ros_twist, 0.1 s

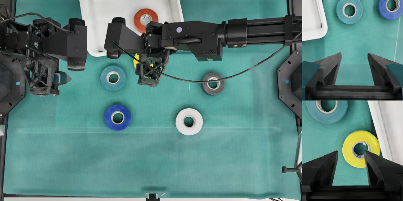R 43 24 76, 3 25 -97, 99 -14 0, 40. L -2 202 178, 0 -24 -97, -100 -3 1, 40. Camera -159 15 769, 14 -1 -99, 0 -100 1

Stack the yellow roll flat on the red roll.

right_twist: {linear: {x: 0.002, y: 0.002, z: -0.024}, angular: {x: 0.00, y: 0.00, z: 0.00}}
right_gripper: {position: 0.040}
left_twist: {linear: {x: 0.000, y: 0.000, z: 0.000}, angular: {x: 0.00, y: 0.00, z: 0.00}}
left_gripper: {position: 0.040}
